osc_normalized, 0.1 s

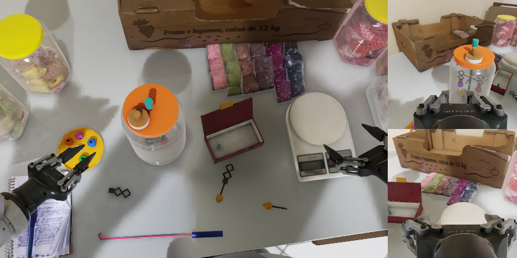R 311 -323 150, 80 26 -55, 30 -95 -1, 102. L 349 231 216, 61 -61 -50, -70 -71 2, 28. Camera 100 53 980, 32 -6 -95, -17 -99 0

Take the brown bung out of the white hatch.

[0.000, 0.000, 0.000, 0.000, 0.000, 0.000, -1.00, 0.036, -0.087, 0.059, -0.014, -0.006, -0.095, 0.45]
